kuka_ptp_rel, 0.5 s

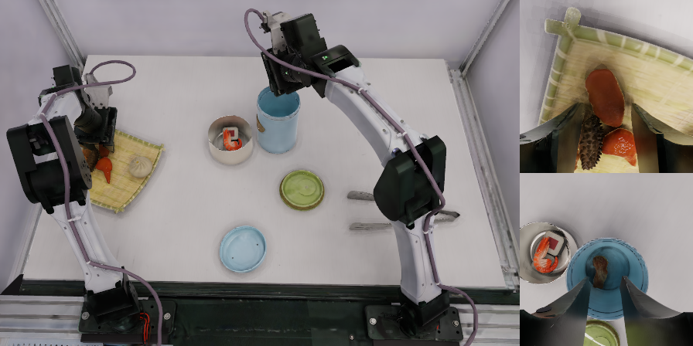R joints 31 124 125 -43 0 0, 485 -11 214, 63 38 -67, 52 -85 0, 27. L joints 18 123 92 -39 7 19, 434 444 30, 36 0 -93, -2 -100 -1, 44. Camera -175 13 945, 50 2 -87, 2 -100 0

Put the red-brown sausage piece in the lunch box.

R: GRIP(26.1)
L: PTP_REL {A1 0.02, A2 -0.03, A3 -0.03, A4 -0.05, A5 0.08, A6 -0.10}
L: GRIP(17.9)
